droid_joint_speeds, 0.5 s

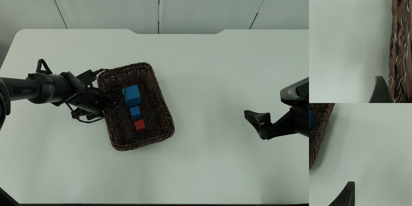R joints 27 46 -27 -12 26 13, 231 -203 239, 69 31 -66, 40 -92 -1, 99. L joints -9 106 -47 -39 21 8, 331 201 57, 24 -27 -93, 27 -90 33, 50. Camera 5 62 672, 49 -1 -87, -3 -100 0

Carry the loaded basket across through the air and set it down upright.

[0.00, 0.00, 0.00, 0.00, 0.00, 0.00, 0.00, -0.01, 0.04, 0.00, -0.09, -0.04, 0.08, 0.51]
